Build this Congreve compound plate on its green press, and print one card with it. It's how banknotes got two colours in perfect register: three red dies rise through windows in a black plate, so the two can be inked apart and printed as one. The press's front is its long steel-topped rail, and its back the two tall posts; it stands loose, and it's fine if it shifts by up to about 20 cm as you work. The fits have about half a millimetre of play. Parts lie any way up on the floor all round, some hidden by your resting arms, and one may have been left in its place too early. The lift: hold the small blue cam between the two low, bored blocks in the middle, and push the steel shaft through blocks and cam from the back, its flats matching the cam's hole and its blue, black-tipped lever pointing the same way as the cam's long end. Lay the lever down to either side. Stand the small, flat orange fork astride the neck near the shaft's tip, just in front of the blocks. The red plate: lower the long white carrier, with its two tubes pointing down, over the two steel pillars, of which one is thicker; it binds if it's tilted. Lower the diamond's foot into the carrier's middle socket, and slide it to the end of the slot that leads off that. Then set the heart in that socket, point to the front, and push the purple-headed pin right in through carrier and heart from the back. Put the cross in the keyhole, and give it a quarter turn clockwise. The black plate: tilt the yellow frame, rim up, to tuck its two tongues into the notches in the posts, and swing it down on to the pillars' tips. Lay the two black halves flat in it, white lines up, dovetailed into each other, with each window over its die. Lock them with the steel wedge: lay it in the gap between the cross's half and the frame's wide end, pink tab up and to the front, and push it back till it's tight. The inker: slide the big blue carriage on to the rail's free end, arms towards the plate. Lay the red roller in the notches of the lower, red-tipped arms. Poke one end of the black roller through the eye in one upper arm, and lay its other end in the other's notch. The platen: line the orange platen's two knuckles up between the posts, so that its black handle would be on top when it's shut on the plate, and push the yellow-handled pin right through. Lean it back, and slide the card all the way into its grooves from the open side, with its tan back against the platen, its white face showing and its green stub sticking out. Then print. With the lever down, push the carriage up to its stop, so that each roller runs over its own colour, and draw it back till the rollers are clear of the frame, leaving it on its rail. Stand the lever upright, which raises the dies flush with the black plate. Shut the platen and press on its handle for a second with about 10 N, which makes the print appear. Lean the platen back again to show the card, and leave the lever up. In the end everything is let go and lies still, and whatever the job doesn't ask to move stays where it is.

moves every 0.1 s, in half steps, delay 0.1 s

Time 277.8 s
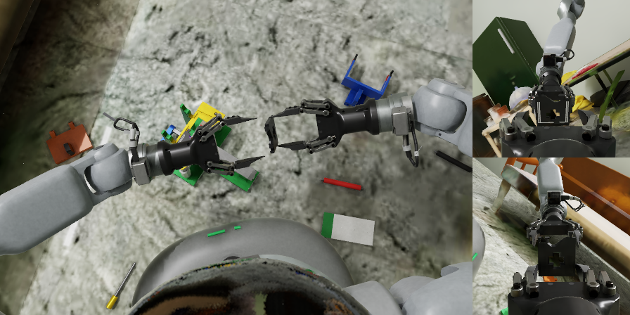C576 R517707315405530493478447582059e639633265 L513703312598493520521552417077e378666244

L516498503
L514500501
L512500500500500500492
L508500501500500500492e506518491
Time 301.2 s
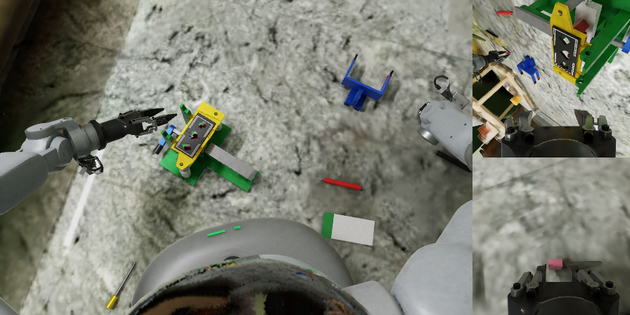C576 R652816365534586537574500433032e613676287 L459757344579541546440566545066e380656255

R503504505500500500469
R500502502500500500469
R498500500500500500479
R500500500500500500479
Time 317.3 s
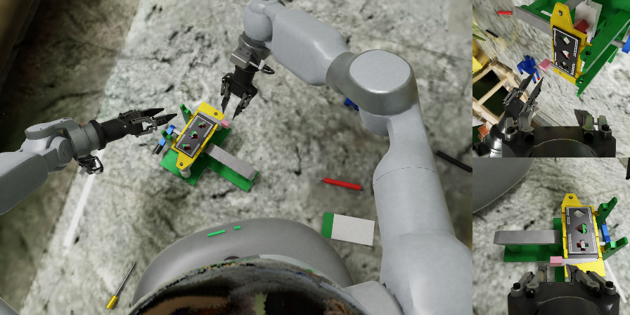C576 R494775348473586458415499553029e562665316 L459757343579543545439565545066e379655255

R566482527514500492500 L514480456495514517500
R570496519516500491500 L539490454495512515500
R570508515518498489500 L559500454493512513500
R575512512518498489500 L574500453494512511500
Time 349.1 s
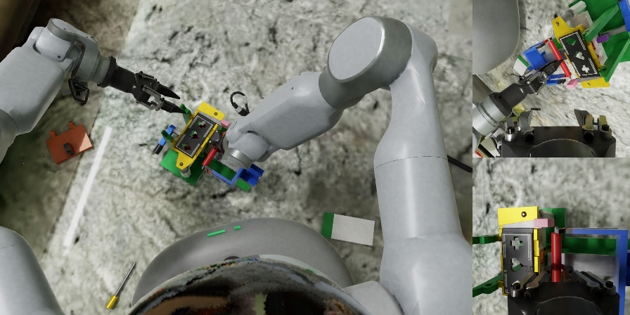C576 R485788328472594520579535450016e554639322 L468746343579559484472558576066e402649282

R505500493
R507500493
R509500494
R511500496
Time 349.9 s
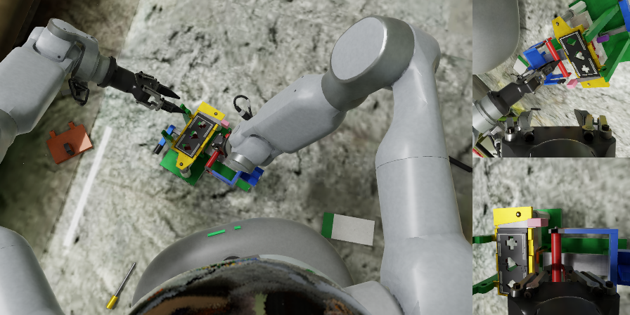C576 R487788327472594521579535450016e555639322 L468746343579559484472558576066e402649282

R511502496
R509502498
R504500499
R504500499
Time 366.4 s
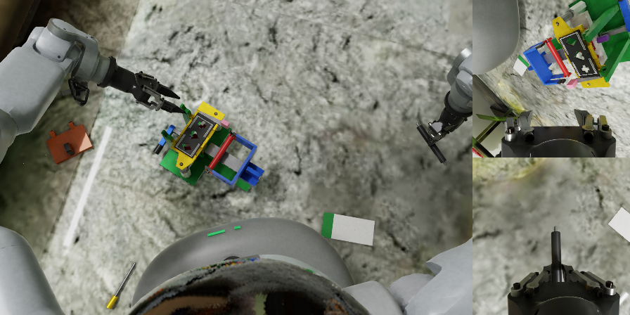C576 R626772328507598479415495448015e624625290 L468746343579559484472558576066e402649282

R436484506499512504490e468470531
R428480505497510504490
R453488499498506502490
R448490505497506504490e473482523
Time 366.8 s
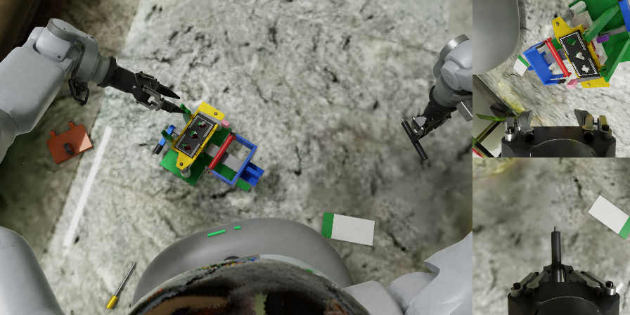C576 R615769329502597478411492456015e620621294 L468746343579559484472558576066e402649282

R433486508497510504490e464476532
R427484509498510502490
R451490501500506502490
R447492502500508502490e465478526
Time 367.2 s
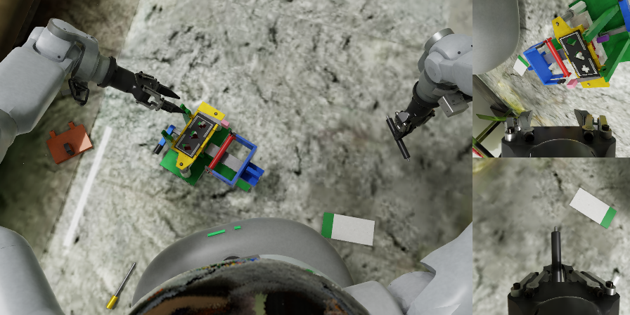C576 R603767329499597476408490463015e615618298 L468746343579559484472558576066e402649282

R432492506499512504490e451474536
R428490507498508502490
R453494501
R449494503500506502490e454480526
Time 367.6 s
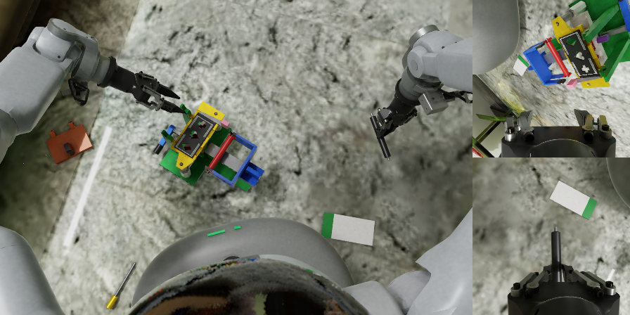C576 R591765330495597475405487470016e608615303 L468746343579559484472558576066e402649282

R432494504500512502490e441476532
R428492505500510500490
R451496501
R447496502500506502490e451486521
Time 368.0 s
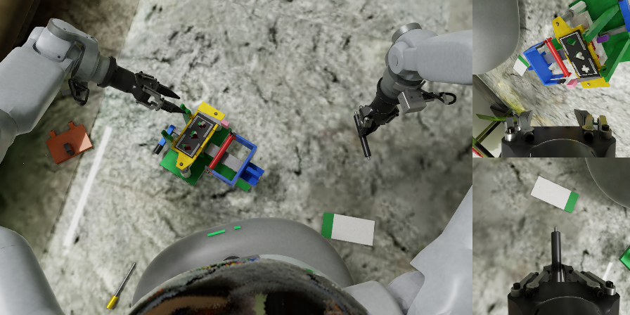C576 R579764330492597475404486477016e600612308 L468746343579559484472558576066e402649282

R432496506499510504490e440484527
R426496504500510502490
R453498501500506500490
R447500500500506502490
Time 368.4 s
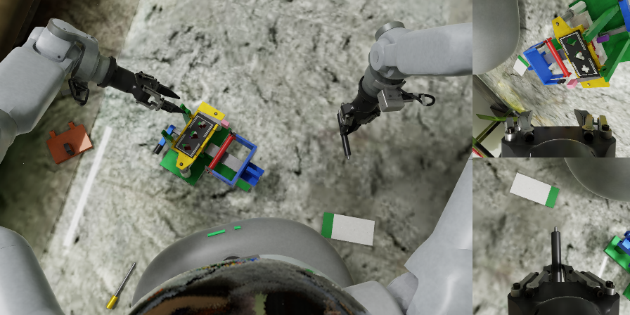C576 R567764331489596476402485485016e591610311 L468746343579559484472558576066e402649282

R432500504500510502490e452494517
R418500503501510504490e444492518
R449500501502506500490
R452502497500508500490
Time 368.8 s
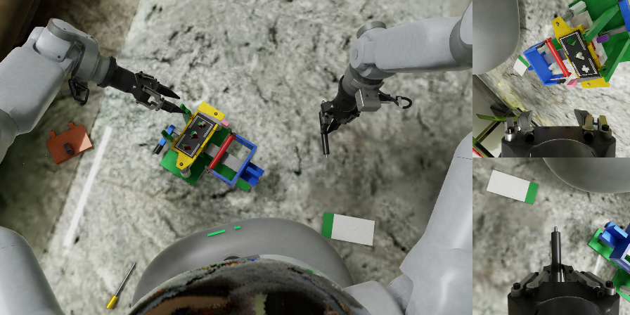C576 R555764332485596477402483492016e584609314 L468746343579559484472558576066e402649282

R435502500500510502490
R418504501501510504490
R443502501502506502490
R445504498500508502490
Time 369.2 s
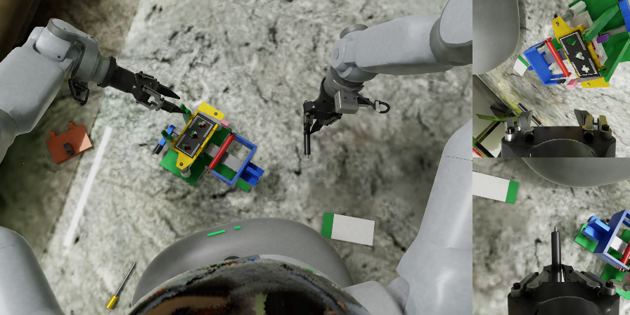C576 R543764332483596479402482499016e579609316 L468746343579559484472558576066e402649282

R433506502501512504490
R419506499501512504490
R445502500500508502490
R443506498502508502490
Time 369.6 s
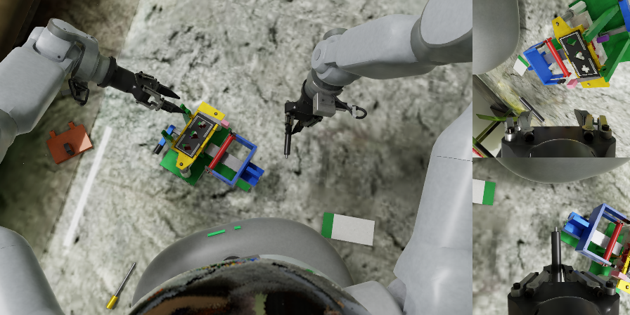C576 R531765332479596480402480508016e574611317 L468746343579559484472558576066e402649282

R435510502504512503490
R420510495501514504490
R444506496502508502490
R446508496502508502490e497520506
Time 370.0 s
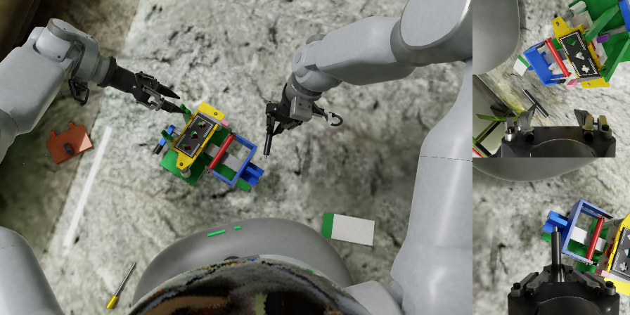C576 R520767332476596484404479516016e569613319 L468746343579559484472558576066e402649282

R433514498503514505490e501528506
R417514497503518507490
R443508498501512504490
R444512494503512505490
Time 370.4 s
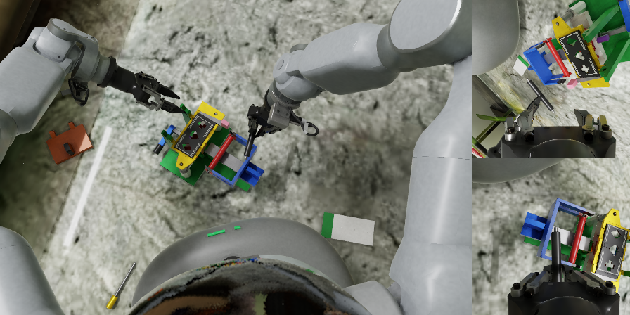C576 R508769331473595488406476525016e568618320 L468746343579559484472558576066e402649282

R443520498507518505490
R439520489505516507490e503540505
R449516488503512505490e509540504
R469506494501508504490
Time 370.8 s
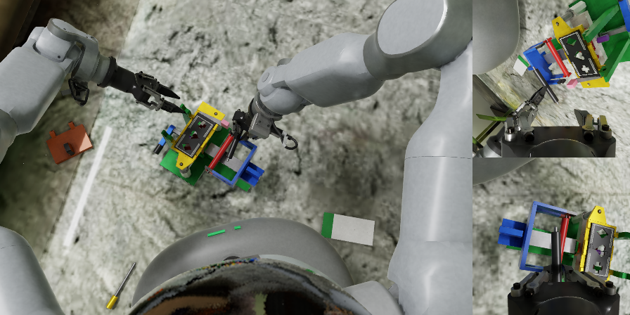C576 R499773331469595495410473534016e566623321 L468746343579559484472558576066e402649282

R474508495503508505490
R480514496503510505490
R480516488501510504490
R481512492503508505490
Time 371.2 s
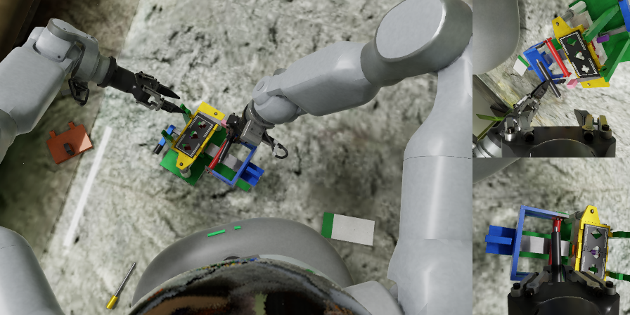C576 R495776330467594498413470539016e567627321 L468746343579559484472558576066e402649282

R483508493504506503490e512524500
R485508493502506502490e514524499
R485506495501508504490
R484508497503508505490
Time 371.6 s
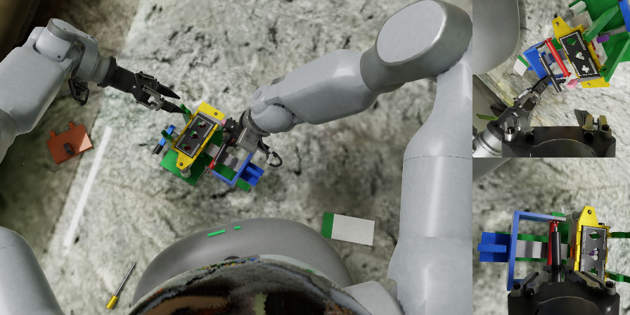C576 R492778329465594502415468543016e568631321 L468746343579559484472558576066e402649282

R489506496
R493502497
R494498501
R496498501
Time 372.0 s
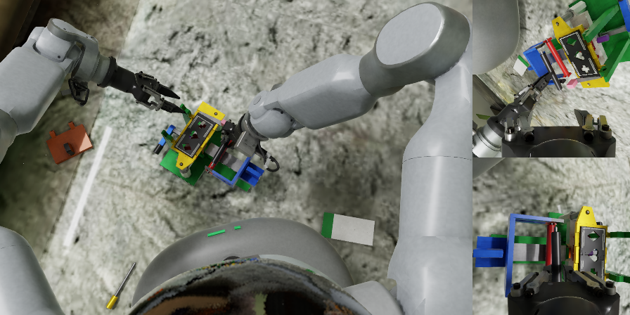C576 R491779328464593504417466545016e569633321 L468746343579559484472558576066e402649282

R496498501
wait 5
R496500497502510500490
R495502493502518500490
R496502487500512502490
R499500494
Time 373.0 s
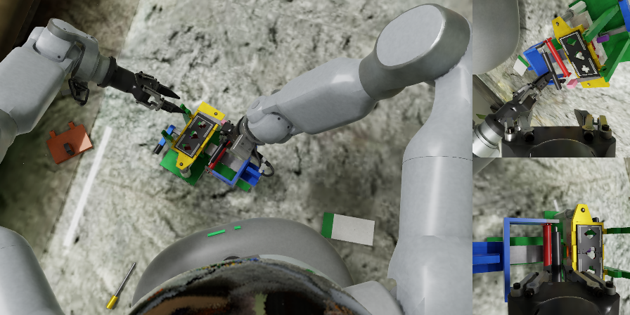C576 R490779328464593508421465550016e569634321 L468746343579559484472558576066e402649282

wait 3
R498500500
R498502498500498500490
R497502493
R496502491
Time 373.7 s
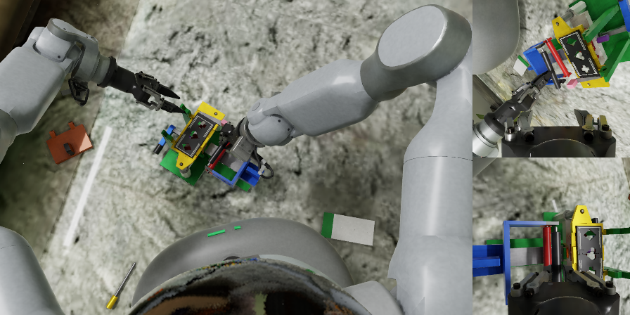C576 R490779327464593508421465551016e570635321 L468746343579559484472558576066e402649282

R496504491
R494504489
R494502489
R492502488
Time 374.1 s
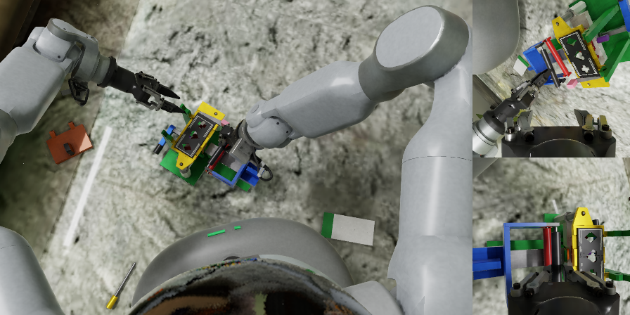C576 R489780326464593508421465551016e569635321 L468746343579559484472558576066e402649282

R492502488
R494500489e504508499
R494500489e506508499
R494500489
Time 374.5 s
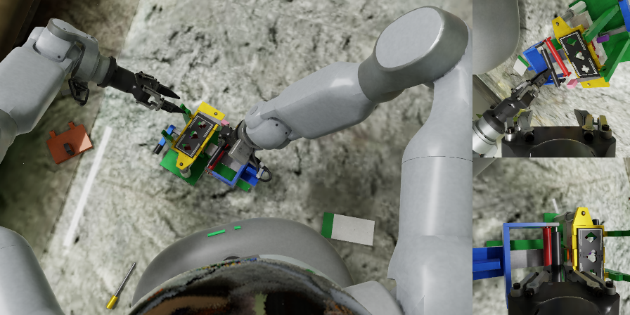C576 R489780326464593509421465551016e569635321 L468746343579559484472558576066e402649282

R494500489
R494500489
R494500489
R494500489
R494500489
R494500489
R494500491
R494500491
R494500489
R497498493498494498490
R498498498499490496490
R502498500501488496490
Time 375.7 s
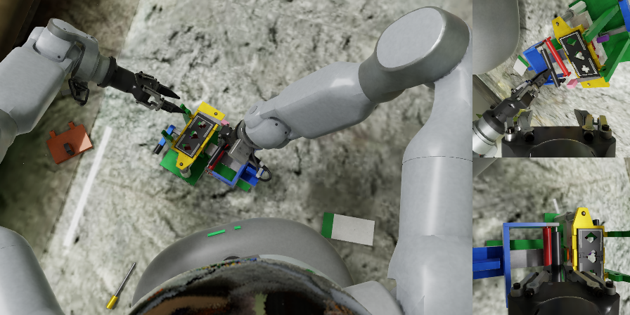C576 R489779326465593508420466549016e569635321 L468746343579559484472558576066e402649282

R506500503503488496490
R506500501501492496490
R506502501
R505500507e506504499
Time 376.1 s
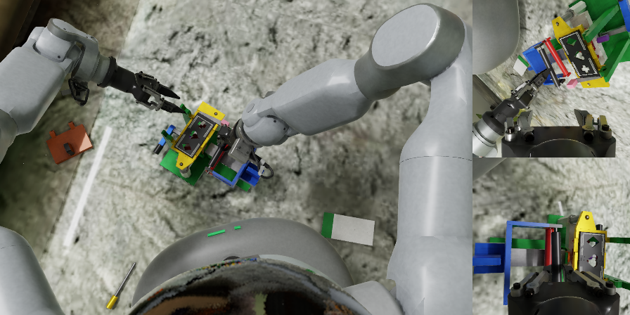C576 R489779326466594506416467544016e567634321 L468746343579559484472558576066e402649282

R504500509
R504500509
R504500509
R504500509
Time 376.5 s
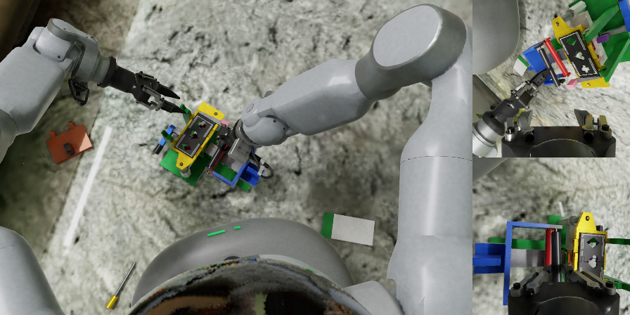C576 R489779326466594506416467543016e568634321 L468746343579559484472558576066e402649282

R504502509
R505502507
R503500505
hold
hold
